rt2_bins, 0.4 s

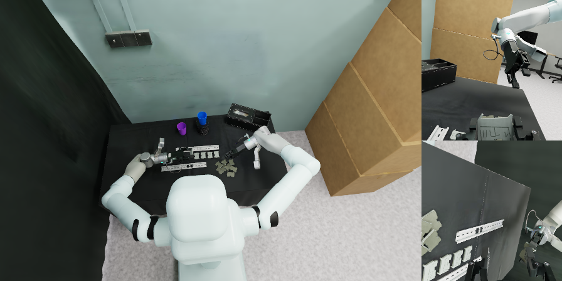R 390 -144 190, -24 85 -47, -20 43 88, 46. L 454 62 180, 7 -100 2, -97 -6 23, 47. Camera -177 -25 1336, 52 -3 -85, -10 -100 -2

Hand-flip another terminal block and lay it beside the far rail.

0 131 107 101 103 103 152 84 146 138 100 165 121 120 125
